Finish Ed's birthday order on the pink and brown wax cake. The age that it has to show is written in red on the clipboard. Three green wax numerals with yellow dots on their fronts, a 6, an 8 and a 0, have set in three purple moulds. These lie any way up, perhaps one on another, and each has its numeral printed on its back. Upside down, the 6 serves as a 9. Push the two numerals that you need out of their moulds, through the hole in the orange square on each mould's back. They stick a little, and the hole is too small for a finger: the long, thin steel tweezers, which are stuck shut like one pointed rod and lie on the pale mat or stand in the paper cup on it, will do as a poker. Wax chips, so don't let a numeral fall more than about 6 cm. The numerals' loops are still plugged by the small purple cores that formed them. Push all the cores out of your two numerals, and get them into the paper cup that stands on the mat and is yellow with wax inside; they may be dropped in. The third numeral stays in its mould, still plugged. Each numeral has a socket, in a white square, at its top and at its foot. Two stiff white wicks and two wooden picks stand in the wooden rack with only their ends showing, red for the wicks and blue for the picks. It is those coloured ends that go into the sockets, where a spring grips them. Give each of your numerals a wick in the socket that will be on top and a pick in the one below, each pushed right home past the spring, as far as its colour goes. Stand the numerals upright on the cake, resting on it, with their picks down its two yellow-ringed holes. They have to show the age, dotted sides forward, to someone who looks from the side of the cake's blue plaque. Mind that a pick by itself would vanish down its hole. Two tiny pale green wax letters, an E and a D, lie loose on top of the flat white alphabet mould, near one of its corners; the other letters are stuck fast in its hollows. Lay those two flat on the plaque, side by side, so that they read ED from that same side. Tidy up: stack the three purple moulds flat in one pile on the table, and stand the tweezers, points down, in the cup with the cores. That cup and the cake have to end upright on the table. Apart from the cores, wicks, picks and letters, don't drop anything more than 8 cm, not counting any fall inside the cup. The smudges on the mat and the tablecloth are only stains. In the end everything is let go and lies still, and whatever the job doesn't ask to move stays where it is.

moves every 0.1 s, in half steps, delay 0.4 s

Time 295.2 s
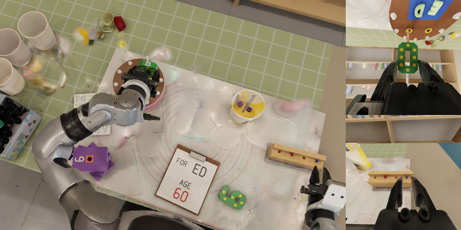C575 R585713274520541589597503476017e554691193 L479700332518562576403500523042e431680280

L495490512504496495490
L496488509
L496488509
L496488509
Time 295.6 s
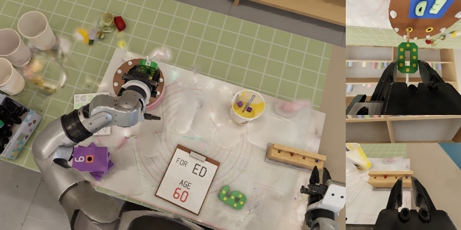C575 R585713274520541589597503476017e554691193 L479700333518560578403500522042e431680280

L496488509
L496490509
L496488509
L496488509
L496488509
L496488509
L496488509
L496488509
L496488509
L496488509
L497488506
L497488506
L497490506
L497490506
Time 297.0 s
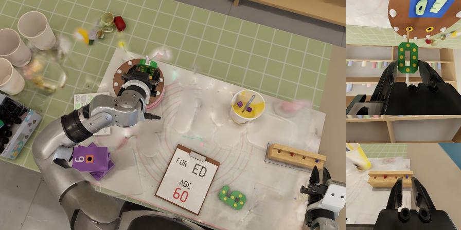C575 R585713274520541589597503476017e554691193 L479700333518560578402500522042e431680280

L497490506
L497490506
L497490506
L497490506
L499490505
L498490504
L498490504
L498490504
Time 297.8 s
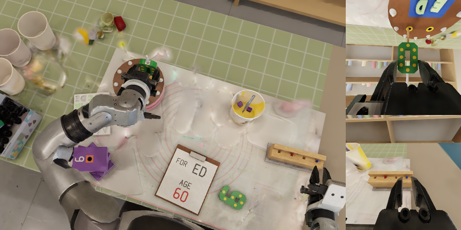C575 R585713274520541589597503476017e554691193 L479700334518560578402501522042e431681280

L498490504
L498492504
L498490504
L499492503
L499492503
L499492503
